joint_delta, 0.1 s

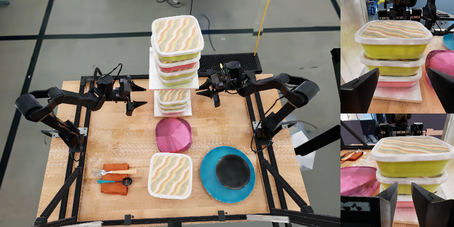R joints -53 94 31 35 -55 -20, 201 -139 139, -7 96 -27, 100 6 -5, 17. L joints 44 90 25 45 38 11, 181 122 144, 8 -96 -27, -100 -8 2, 65. Camera -256 16 968, 38 -2 -92, -4 -100 0

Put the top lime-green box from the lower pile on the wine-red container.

R492510512492491491499 L508510507502508505501
